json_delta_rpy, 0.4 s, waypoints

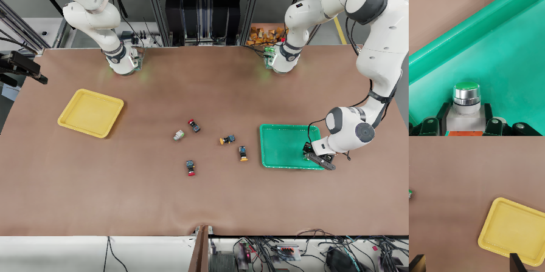R 517 -485 536, -9 3 -100, 7 -100 -3, 84. L 610 580 20, 0 -1 -100, -56 -83 0, 36. Camera 828 26 939, -34 -2 -94, 0 100 -2

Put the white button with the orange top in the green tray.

{"left": {"position": {"x": -0.4, "y": 0.3, "z": 0.0}, "rotation": {"roll": 0.1, "pitch": 0.3, "yaw": 0.0}, "grip": 0.65}}
